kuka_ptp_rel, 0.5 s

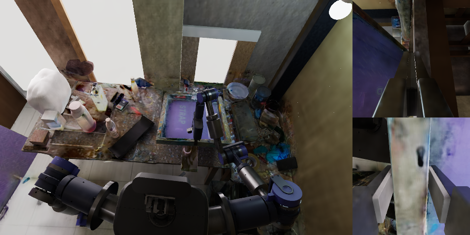R joints 151 -96 -95 -66 18 145 -57, 406 -124 239, -36 -1 -93, 93 4 -36, 31. L joints 87 95 -20 -51 119 55 -44, 275 -73 3, 76 -65 1, 2 1 -100, 0. Camera -150 -40 1371, 53 4 -85, 10 -100 2

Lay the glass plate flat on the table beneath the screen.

R: GRIP(9.7)
L: PTP_REL {A1 -2.18, A2 -0.39, A3 -0.71, A4 0.37, A5 -0.72, A6 -1.59, A7 -1.06}
